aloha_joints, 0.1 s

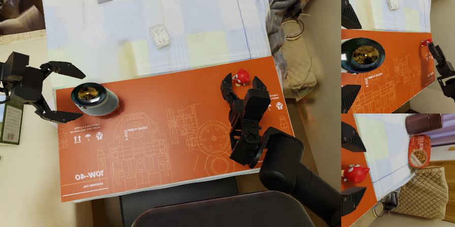R joints 23 -36 24 -138 -41 19 -65, 387 -238 82, 84 -26 -48, -30 -96 0, 71. L joints -28 66 -31 -98 27 6 -80, 384 222 140, -11 -73 -67, -99 15 -1, 103. Camera 170 20 774, 20 -3 -98, -16 -99 0
[-0.485, 1.159, -0.546, -1.712, 0.466, 0.101, -1.400, 0.96, 0.401, -0.625, 0.422, -2.408, -0.723, 0.326, -1.127, 0.66]

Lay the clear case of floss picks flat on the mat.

[-0.527, 1.203, -0.503, -1.709, 0.514, 0.137, -1.469, 0.96, 0.312, -0.573, 0.473, -2.422, -0.716, 0.432, -1.128, 0.80]
